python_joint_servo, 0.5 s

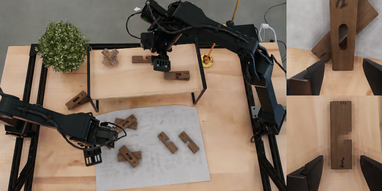R joints -30 127 127 -74 -10 -28, 226 -27 172, -1 31 -95, 100 -1 -1, 45. L joints -10 95 54 -50 0 -24, -54 204 33, 0 3 -100, -97 -24 -1, 46. Camera -201 26 926, 35 -2 -94, -2 -100 1
right.servo_j([-0.523, 2.216, 2.221, -1.285, -0.177, -0.497])
right.gripper.move(0.045)
left.servo_j([-0.175, 1.664, 0.940, -0.869, 0.001, -0.422])
left.gripper.move(0.046)

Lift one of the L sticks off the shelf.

right.servo_j([-0.523, 2.200, 2.168, -1.242, -0.177, -0.499])
right.gripper.move(0.046)
left.servo_j([-0.177, 1.679, 0.919, -0.834, -0.004, -0.424])
left.gripper.move(0.045)
